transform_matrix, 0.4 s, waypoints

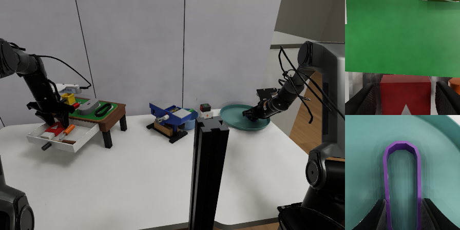R 505 -446 22, 70 -3 -72, -3 -100 1, 28. L 459 357 106, 15 -6 -99, -36 -93 0, 49. Camera -224 70 498, 85 -16 -50, -18 -98 0
right matrix: 0.717 -0.032 0.697 0.505 -0.019 -0.999 -0.027 -0.446 0.697 0.006 -0.717 0.022; gripper: 0.028
left matrix: 0.920 -0.361 0.150 0.459 -0.357 -0.932 -0.058 0.357 0.161 0.000 -0.987 0.106; gripper: 0.049

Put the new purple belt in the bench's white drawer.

right matrix: 0.717 -0.036 0.696 0.502 -0.027 -0.999 -0.023 -0.444 0.696 -0.002 -0.718 0.047; gripper: 0.000
left matrix: 0.920 -0.359 0.158 0.458 -0.355 -0.933 -0.058 0.357 0.169 -0.003 -0.986 0.132
